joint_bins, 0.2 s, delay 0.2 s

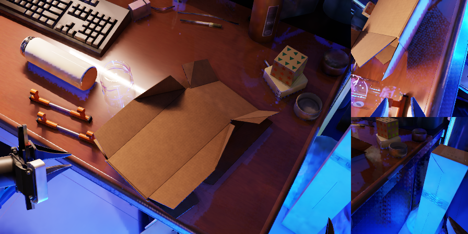R joints 6 2 1 -12 7 -2, 239 -301 96, 96 -2 -27, -1 -100 4, 88. L joints 18 105 57 -28 70 125, 365 250 84, 37 -87 -34, -70 -2 -71, 22. Camera -5 6 874, 52 3 -86, 2 -100 -2

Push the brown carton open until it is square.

128 128 128 128 128 128 255 122 151 168 87 119 168 63
